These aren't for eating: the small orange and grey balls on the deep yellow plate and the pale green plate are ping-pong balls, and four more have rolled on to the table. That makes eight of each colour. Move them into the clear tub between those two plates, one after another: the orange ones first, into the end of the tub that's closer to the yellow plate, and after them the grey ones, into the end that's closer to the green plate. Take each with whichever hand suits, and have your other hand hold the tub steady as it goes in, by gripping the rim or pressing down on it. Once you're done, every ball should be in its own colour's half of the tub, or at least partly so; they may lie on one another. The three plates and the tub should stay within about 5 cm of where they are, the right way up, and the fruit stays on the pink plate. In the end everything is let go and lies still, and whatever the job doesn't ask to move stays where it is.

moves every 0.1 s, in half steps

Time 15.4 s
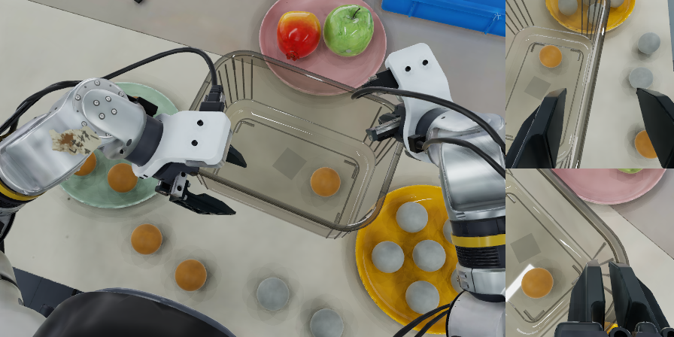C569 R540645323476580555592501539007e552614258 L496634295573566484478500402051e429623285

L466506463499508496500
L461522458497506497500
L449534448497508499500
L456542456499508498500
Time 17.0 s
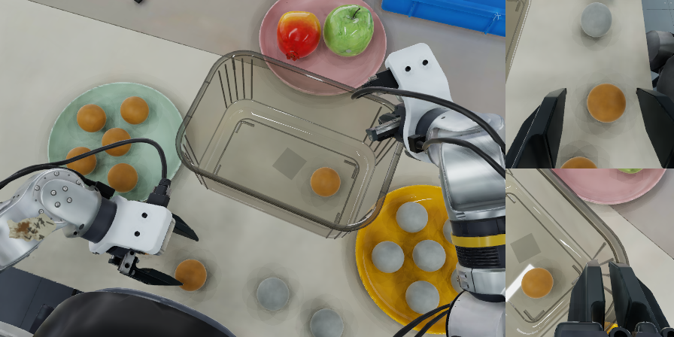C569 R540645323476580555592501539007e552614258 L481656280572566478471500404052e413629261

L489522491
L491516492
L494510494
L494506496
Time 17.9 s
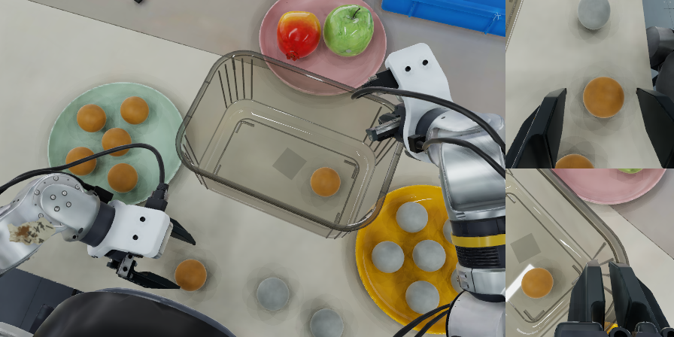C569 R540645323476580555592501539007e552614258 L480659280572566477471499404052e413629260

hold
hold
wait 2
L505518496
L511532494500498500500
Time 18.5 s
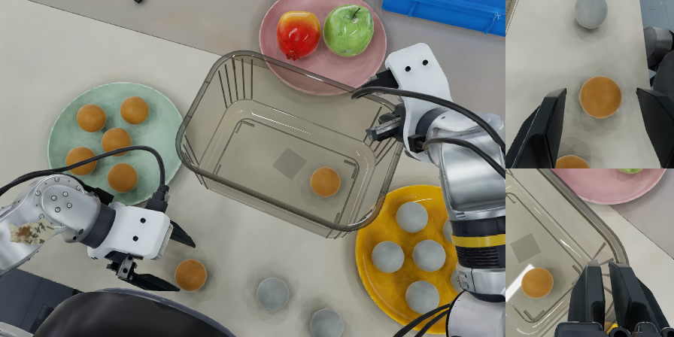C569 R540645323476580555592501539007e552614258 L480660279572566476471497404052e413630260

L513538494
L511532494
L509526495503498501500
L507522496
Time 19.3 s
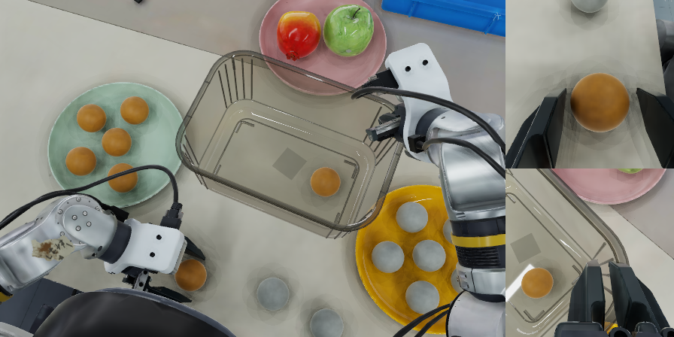C569 R540645323476580555592501539007e552614258 L483668277571566477472497404052e415633258

L506510500
L504504501
hold
hold
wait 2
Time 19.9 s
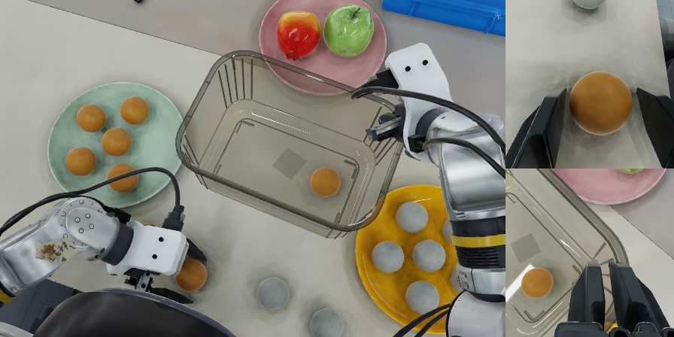C569 R540645323476580555592501539007e552614258 L483670277571567477472497404052e415634258

hold
hold
L503498501502498499472
L502500499500498500472
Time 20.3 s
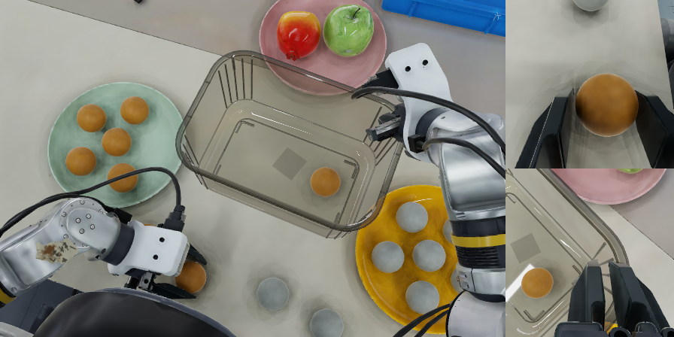C569 R540645323476580555592501539007e552614258 L483669277572566478472498404037e415634258

L500500500500500500484
L498502501498500501491
L498502501500500500491
L500500500500500500491
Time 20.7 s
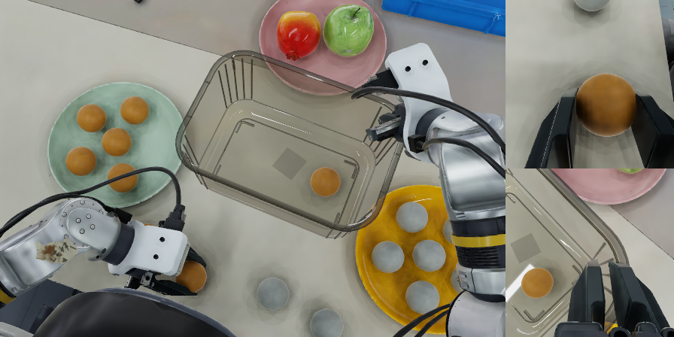C569 R540645323476580555592501539007e552614258 L483669277572566478473498404033e415634258

L504468499
L508436497499502498490
L517400513
L523388530498500494490
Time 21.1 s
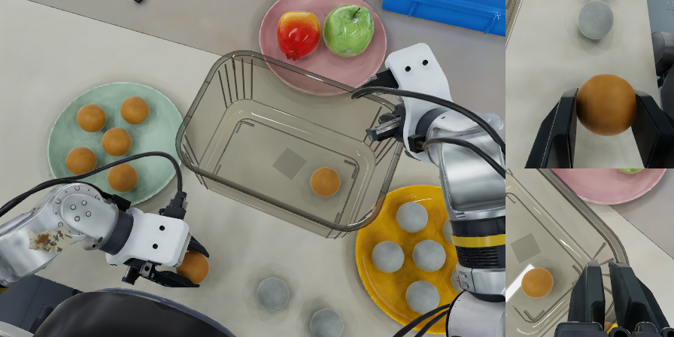C569 R540645323476580555592501539007e552614258 L486658280572566479471501404033e416632263

L525384544
L523390549497496497490
L530402564496490501490
L534416575494486502490
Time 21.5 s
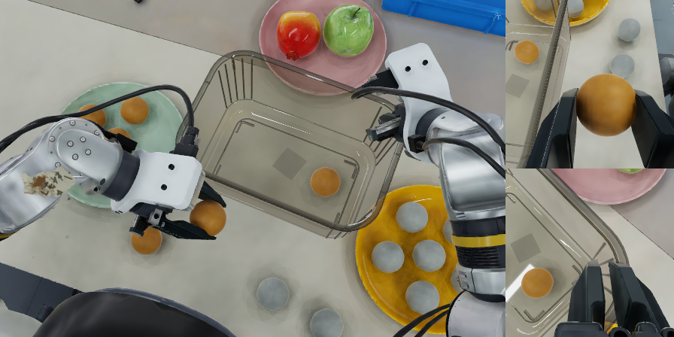C569 R540645323476580555592501539007e552614258 L492637290575564482473505404033e423627279

L538452576493484504490
L539484573492484507490
L544500574494482506490
L527502554497486505490
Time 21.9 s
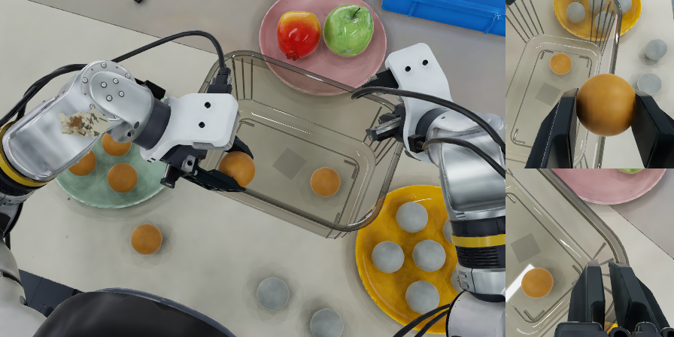C569 R540645323476580555592501539007e552614258 L500633301574565485479500402033e433622289

L527518550500486506490
L533530554503486508490
L545536565503484508490
L528526547504488505490
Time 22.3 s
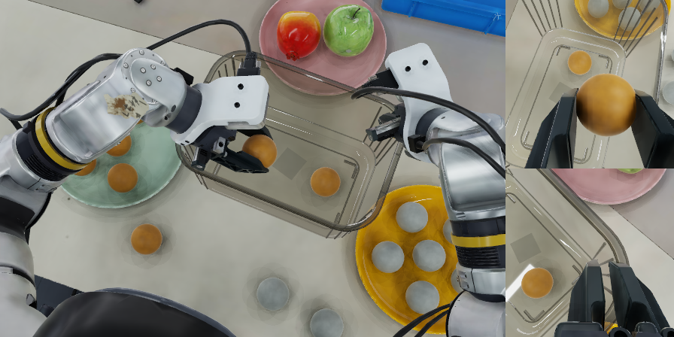C569 R540645323476580555592501539007e552614258 L506639308572569489486498401033e439622291

L525536538504488505490
L530546534504488505490
L541560535502488506490
L525540530504488505490
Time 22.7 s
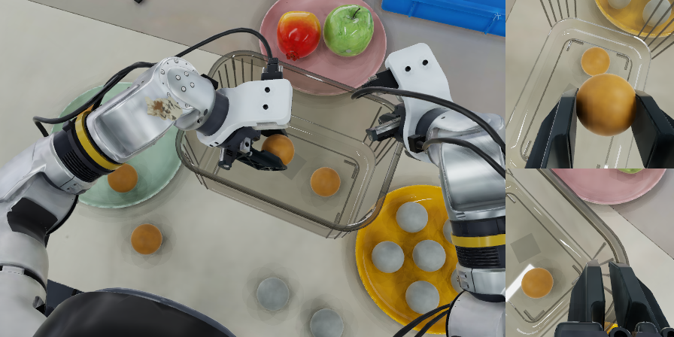C569 R540645323476580555592501539007e552614258 L511648312570571492492497400033e445625291

L525540523506490504490
L531548517506490504490
L539564516504490507490
L525544517504492505490
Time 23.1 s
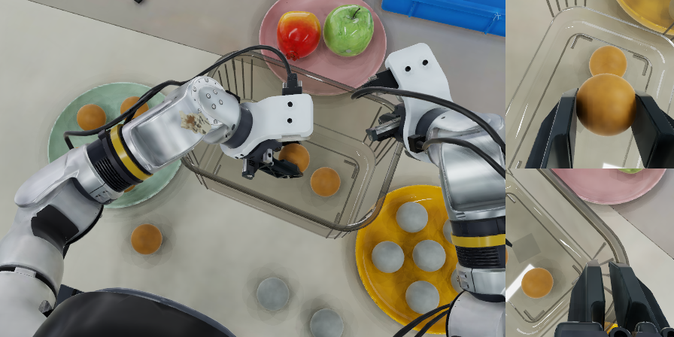C569 R540645323476580555592501539007e552614258 L517658314568574496497498400033e450629290

L518538511505496503490
L520536504
L519524500
L520518502504498501490
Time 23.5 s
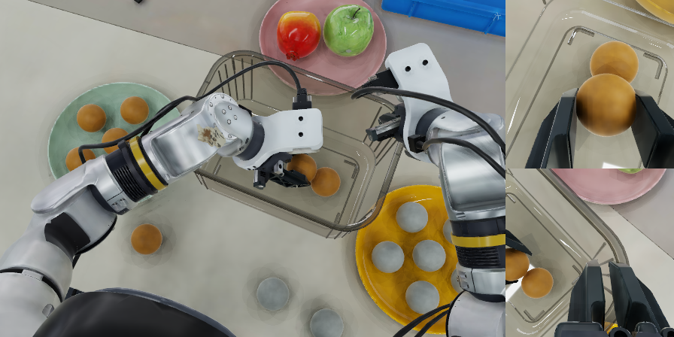C569 R540645323476580555592501539007e552614258 L519664313567574497498498400033e453631288

L520516502
L523520499
L517516501
L517508501
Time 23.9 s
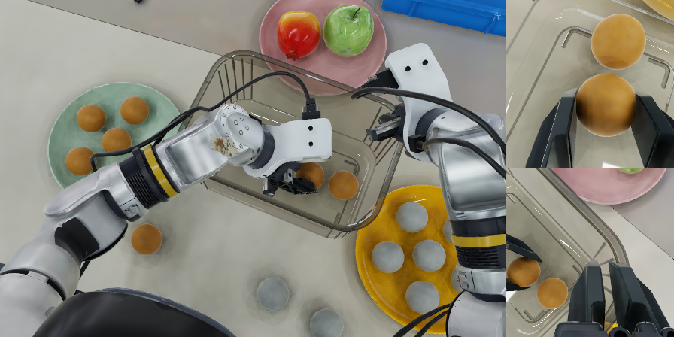C569 R540645323476580555592501539007e552614258 L522668312567575498498498400033e456633287

L517502501
L519500500503498501490
L519500500
L517502501
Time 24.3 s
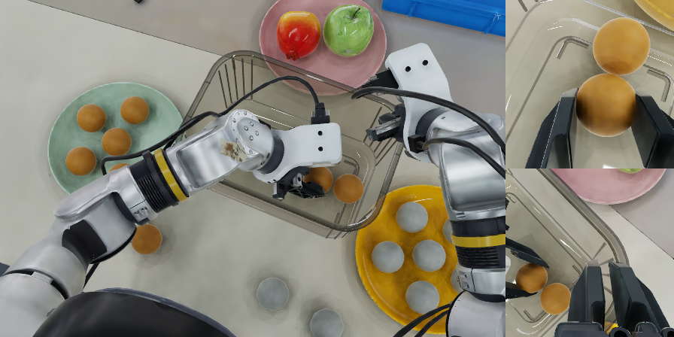C569 R540645323476580555592501539007e552614258 L526669311567574498499499400033e458633287

L511502501
L505502503
hold
hold
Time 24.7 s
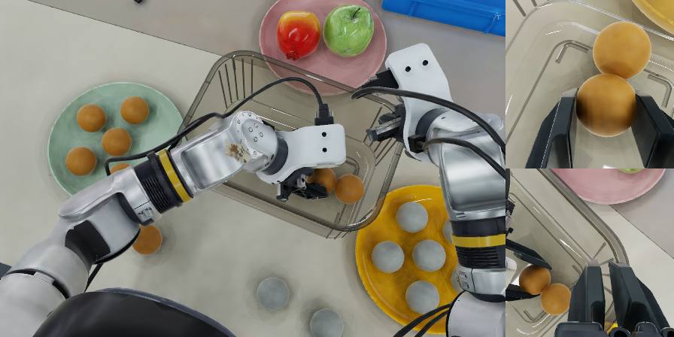C569 R540645323476580555592501539007e552614258 L526669311567574498499499400033e459633286

hold
L501500502503500501520
L501498502503500501520
L503496501502500499513
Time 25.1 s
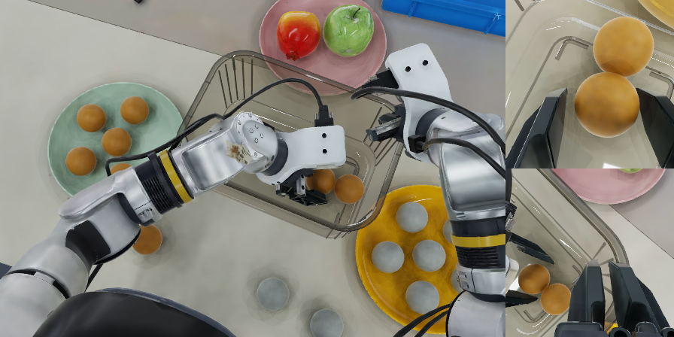C569 R540645323476580555592501539007e552614258 L526670311566575499500499400051e459633286

L503494503
L504494501
L503494501
L503494501
L492470501
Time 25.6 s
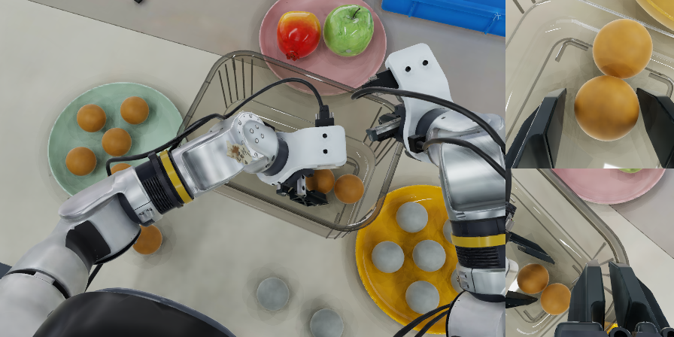C569 R540645323476580555592501539007e552614258 L526669311566575500499500400052e459633287

L480446503
L462428506499500498500
L456424506496502495500
L437416513496504493500
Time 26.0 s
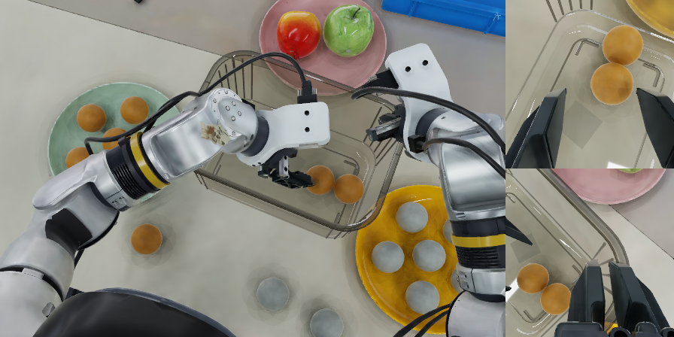C569 R540645323476580555592501539007e552614258 L519658314567574501500502400052e452629290

L425406515496506489500
L411404506496506489500
L408406497496506487500
L415428486496506489500
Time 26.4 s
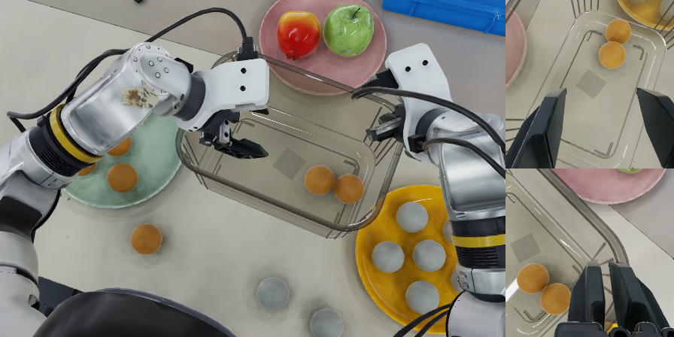C569 R540645323476580555592501539007e552614258 L503642317570571500498502400052e439622291

L423450479494504489500
L427460478497504491500
L448468484499504492500
L447478480500504494500
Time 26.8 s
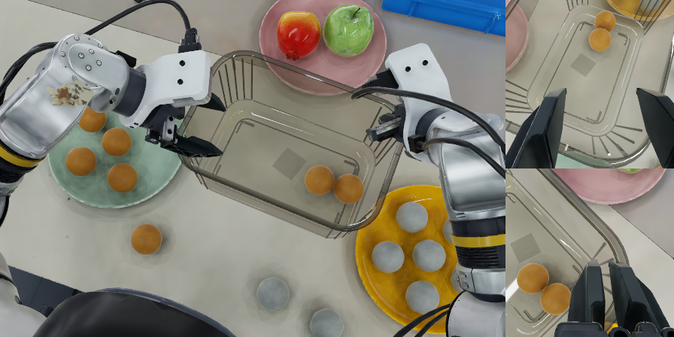C569 R540645323476580555592501539007e552614258 L491636314573568498496501400052e428620286

L439486474498504494500
L425490470
L446486478500502494500
L451500474500502494500
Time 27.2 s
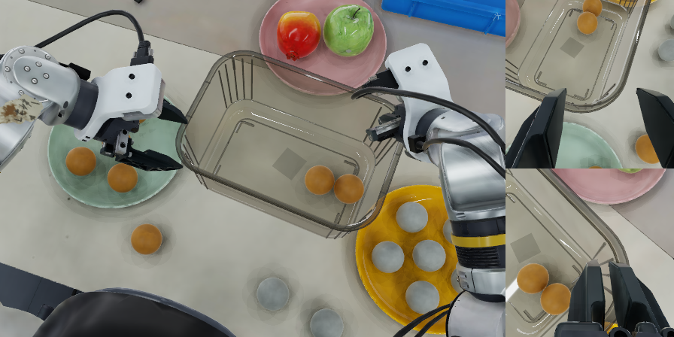C569 R540645323476580555592501539007e552614258 L480635309574567496494501400052e419620279

L448518469499504496500
L437528462
L456514477
L469522477503502497500
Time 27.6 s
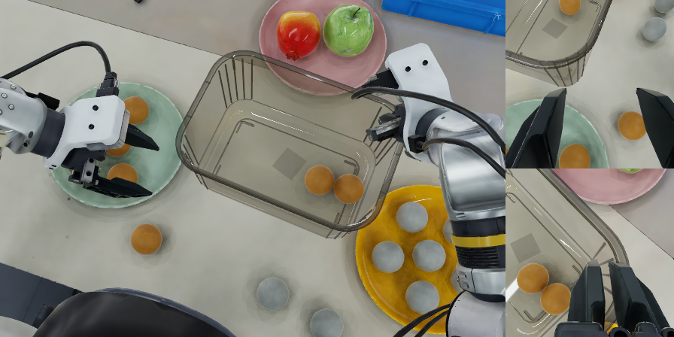C569 R540645323476580555592501539007e552614258 L471640303575566494492499400052e413622269

L472542472502502499500e477502451
L468560462498502501500e476504441
L476542472
L486534477
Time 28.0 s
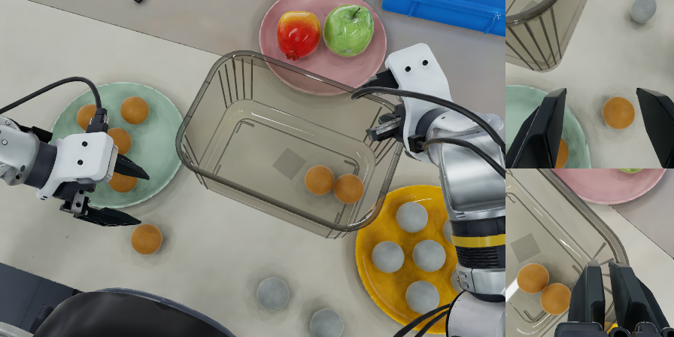C569 R540645323476580555592501539007e552614258 L468648297575565491490498401052e410624261

L485536482
L487536481499500503500
L488532483
L488530483
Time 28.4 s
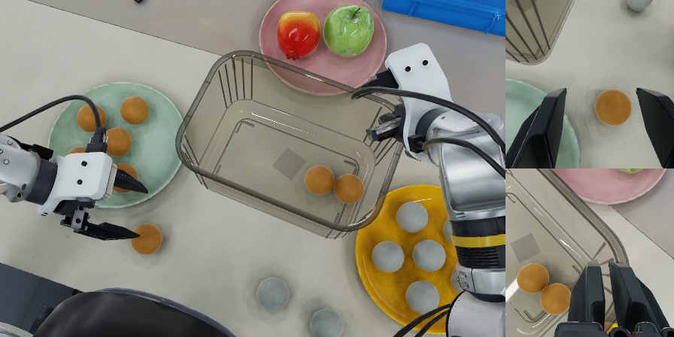C569 R540645323476580555592501539007e552614258 L466653294575565492489500401052e410625257

L489526485
L489522487
L490522489
L489522487
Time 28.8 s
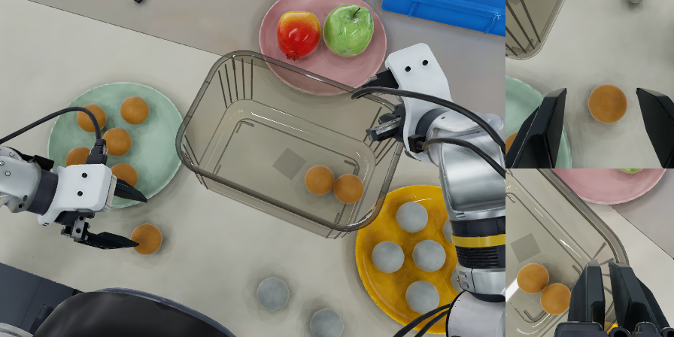C569 R540645323476580555592501539007e552614258 L466656292575565492489500401052e410626255

L489522487
L490518489
L491512492
L492510494
